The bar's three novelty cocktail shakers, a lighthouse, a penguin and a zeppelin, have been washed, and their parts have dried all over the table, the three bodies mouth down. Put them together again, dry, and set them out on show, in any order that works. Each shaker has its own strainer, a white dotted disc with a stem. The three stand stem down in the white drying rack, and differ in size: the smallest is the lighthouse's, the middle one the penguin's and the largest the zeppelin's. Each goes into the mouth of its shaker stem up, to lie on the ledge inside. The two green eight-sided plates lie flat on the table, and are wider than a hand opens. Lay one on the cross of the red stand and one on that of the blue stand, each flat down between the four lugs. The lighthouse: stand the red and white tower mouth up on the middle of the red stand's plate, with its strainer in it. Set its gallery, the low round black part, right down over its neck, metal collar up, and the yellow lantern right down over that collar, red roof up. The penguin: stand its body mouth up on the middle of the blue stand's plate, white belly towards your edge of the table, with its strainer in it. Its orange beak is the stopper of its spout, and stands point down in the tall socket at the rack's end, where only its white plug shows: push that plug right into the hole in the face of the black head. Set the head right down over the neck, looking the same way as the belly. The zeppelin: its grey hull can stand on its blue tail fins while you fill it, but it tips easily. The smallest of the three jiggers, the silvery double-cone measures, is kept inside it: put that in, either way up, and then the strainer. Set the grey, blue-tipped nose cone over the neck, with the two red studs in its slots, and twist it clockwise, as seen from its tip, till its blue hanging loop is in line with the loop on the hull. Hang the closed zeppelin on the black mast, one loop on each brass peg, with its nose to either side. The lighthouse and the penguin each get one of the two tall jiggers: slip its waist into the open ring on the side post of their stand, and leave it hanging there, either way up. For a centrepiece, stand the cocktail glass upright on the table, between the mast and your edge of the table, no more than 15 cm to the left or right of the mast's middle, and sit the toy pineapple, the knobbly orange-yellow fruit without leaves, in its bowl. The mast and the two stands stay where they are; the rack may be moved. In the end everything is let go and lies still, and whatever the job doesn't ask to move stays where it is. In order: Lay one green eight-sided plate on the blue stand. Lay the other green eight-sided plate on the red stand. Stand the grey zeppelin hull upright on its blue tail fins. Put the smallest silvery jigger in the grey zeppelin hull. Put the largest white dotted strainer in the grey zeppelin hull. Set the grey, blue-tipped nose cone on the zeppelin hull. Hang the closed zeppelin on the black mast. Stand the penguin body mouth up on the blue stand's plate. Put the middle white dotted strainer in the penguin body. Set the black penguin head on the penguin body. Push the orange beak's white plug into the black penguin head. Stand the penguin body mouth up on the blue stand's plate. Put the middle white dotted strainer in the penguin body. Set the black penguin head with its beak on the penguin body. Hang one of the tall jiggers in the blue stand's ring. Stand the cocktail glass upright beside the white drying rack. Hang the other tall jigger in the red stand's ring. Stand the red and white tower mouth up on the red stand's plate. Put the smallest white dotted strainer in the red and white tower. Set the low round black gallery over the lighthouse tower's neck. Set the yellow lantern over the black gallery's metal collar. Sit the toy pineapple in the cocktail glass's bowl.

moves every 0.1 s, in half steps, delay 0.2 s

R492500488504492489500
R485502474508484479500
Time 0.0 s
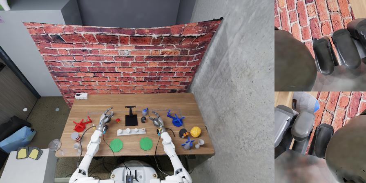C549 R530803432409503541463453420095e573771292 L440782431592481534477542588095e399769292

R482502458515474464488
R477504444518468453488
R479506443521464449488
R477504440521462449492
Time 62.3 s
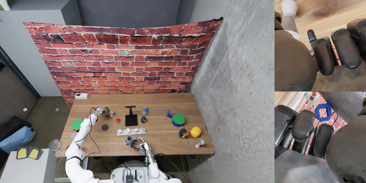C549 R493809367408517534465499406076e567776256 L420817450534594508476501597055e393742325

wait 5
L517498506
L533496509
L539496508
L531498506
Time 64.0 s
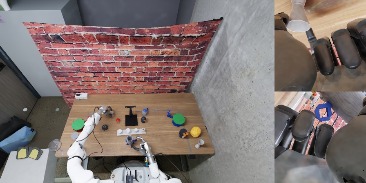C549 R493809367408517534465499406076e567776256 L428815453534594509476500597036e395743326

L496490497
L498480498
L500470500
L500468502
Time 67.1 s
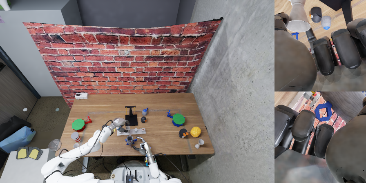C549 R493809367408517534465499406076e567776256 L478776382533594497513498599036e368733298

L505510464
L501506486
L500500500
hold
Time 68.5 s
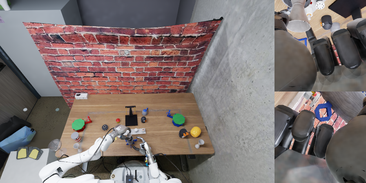C549 R493809367408517534465499406076e567776256 L479783374532595497515498599036e368735293

L500526500
L500526498
L500524498
L500520500
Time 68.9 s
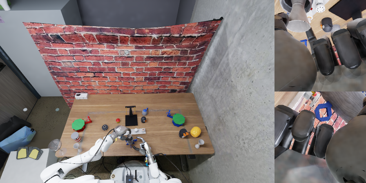C549 R493809367408517534465499406076e567776256 L479787374532595497514499599036e368737292

L500518500
L500516498
L500518498
L500514498e506516491
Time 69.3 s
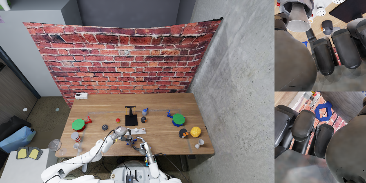C549 R493809367408517534465499406076e567776256 L479790374532595497514499599036e369739291

L500508500500500500527e504514493
L500504500500500500527
L500502500500500500519
hold
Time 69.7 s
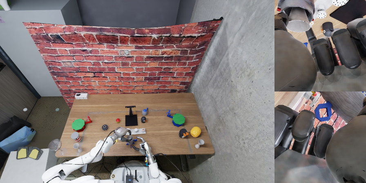C549 R493809367408517534465499406076e567776256 L479792374532595497515498599054e369740290

hold
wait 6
L498490502
L493478503
L485460503
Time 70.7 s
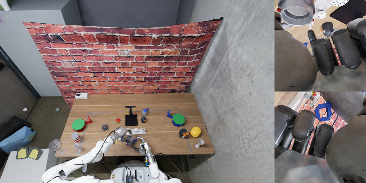C549 R493809367408517534465499406076e567776256 L479791374532595496514499599056e369739290

L481448504
L486448509503498496500
L493452513502498492500
L514466529501494476500e508524489
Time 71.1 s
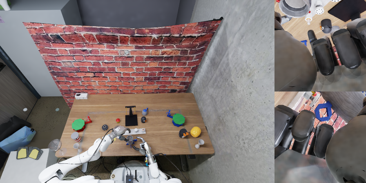C549 R493809367408517534465499406076e567776256 L477783374533594496514499599056e368737290

L533474548500488459500e523556486
L526482554500482441500
L515478554504480431500
R489478502504494499500 L492482541502474431500
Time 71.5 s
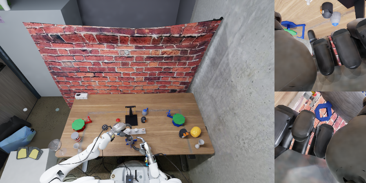C549 R493809367408517534465499406076e567776256 L482775382559581501507494600056e370742286

R479458502510488500500 L480482529500472431500
R470424518519480496500 L468482518498470430500
R461404531526474493500 L461480510498468432500
R456402554532474484494 L463488503497474446500
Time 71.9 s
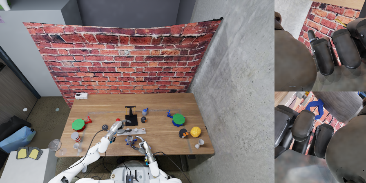C549 R489803367405516527473505404076e569776260 L480768389590541517484494599056e376754277

R449414569532474474494 L469494500496482460500
R442444586526476464495 L484498501498490481500
R435468597521478457500 L494502501
R439500600509482455500 L500500500
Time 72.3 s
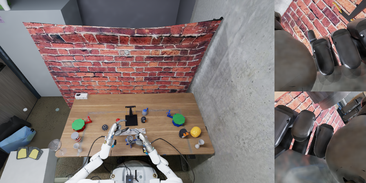C549 R479788379405529513495526403071e572775275 L474766390595514529470503595056e382761270

R446518603501486453500
R471554584495484444500
R493576564490484437500
R525584546492482429500
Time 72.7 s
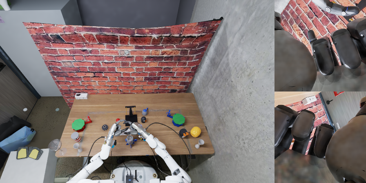C549 R469793395418557503514525404070e571772293 L474766390595514529470503595056e383762269

R539578530493480425500
R544550523496484440500
R536524515499488457500
R520510510500494478500
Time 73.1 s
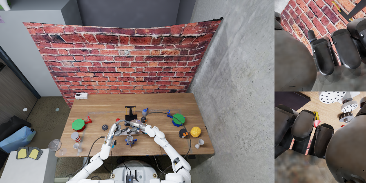C549 R475812402459591488536504407070e573764309 L474766390595514530470503595056e383762269

R505498507502500492500
hold
hold
R500504498
